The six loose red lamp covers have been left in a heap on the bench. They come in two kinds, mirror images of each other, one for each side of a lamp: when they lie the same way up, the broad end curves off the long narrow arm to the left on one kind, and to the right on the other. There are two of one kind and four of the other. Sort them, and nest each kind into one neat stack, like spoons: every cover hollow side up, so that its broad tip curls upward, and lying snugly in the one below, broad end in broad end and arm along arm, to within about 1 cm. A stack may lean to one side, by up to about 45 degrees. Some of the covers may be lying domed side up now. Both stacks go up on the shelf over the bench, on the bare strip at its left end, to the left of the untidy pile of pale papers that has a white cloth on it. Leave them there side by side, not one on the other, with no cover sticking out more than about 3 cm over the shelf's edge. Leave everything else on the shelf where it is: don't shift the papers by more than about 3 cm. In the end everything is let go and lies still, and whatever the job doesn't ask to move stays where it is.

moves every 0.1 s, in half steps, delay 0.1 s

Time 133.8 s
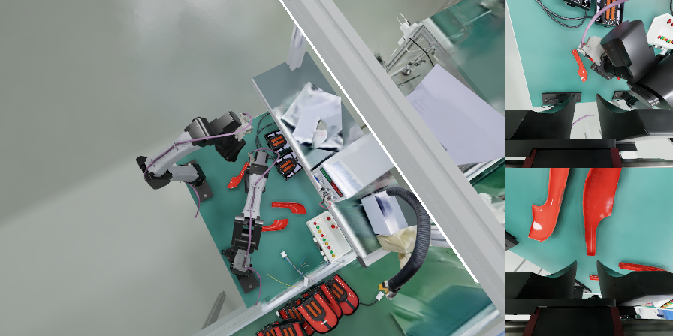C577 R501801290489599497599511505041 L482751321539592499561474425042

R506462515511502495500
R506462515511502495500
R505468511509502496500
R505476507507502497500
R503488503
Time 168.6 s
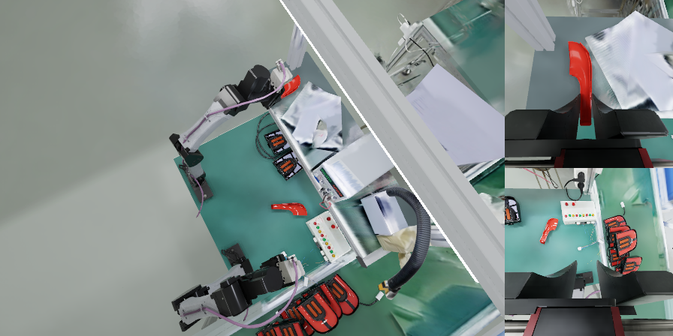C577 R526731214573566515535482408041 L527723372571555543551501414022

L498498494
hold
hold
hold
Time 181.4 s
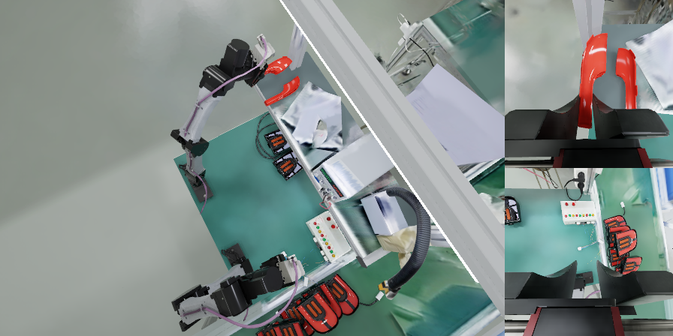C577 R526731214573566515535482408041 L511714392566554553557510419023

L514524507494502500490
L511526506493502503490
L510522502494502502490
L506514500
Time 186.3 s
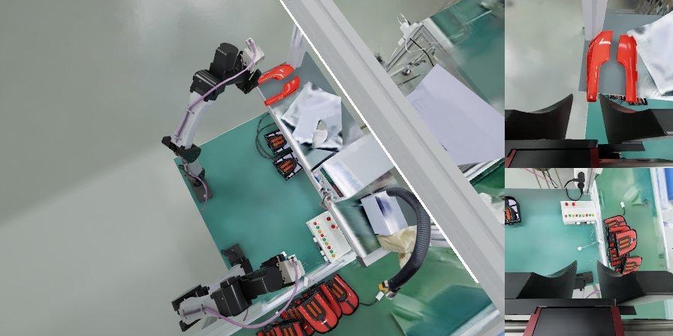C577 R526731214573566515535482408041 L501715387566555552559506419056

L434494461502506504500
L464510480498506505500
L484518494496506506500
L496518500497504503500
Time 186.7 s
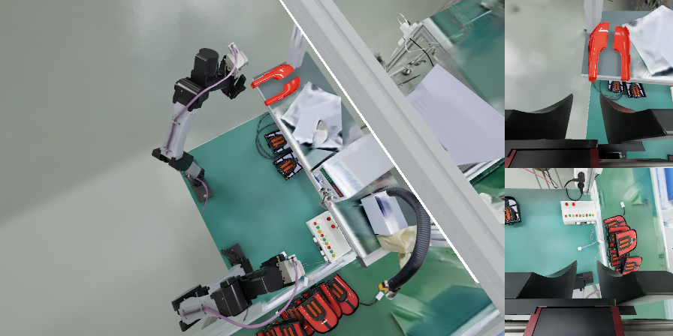C577 R526731214573566515535482408041 L491710380567553553558508419056

L495518504
L495516504
L495508504
L497506503
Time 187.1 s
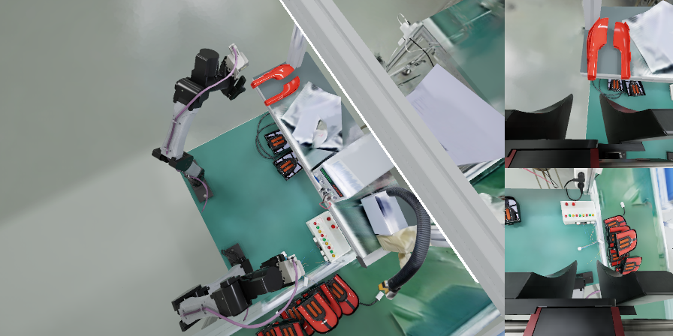C577 R526731214573566515535482408041 L491712380567554551557507418056

L496504502
hold
hold
hold
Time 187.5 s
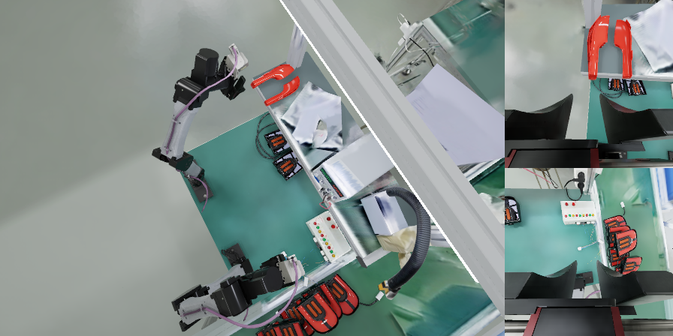C577 R526731214573566515535482408041 L491713381567555551557507418056

hold
hold
hold
hold
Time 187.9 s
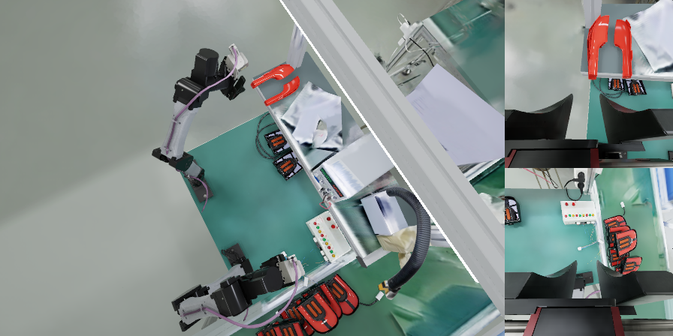C577 R526731214573566515535482408041 L491713380567555551557507418056

hold
hold
hold
hold
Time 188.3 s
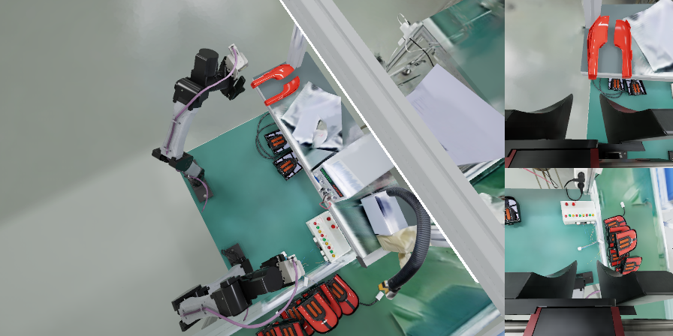C577 R526731214573566515535482408041 L491712380567554551557507418056

hold
hold
hold
hold
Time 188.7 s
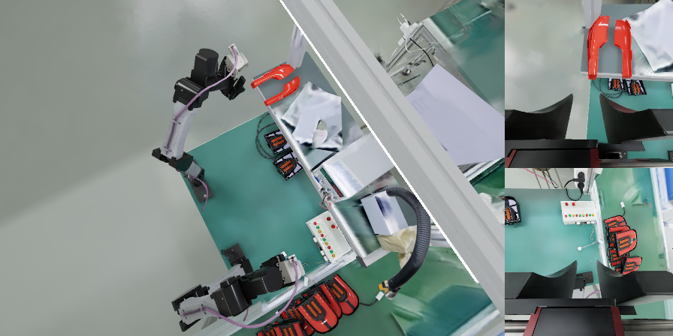C577 R526731214573566515535482408041 L491712380567554551557507418056

done
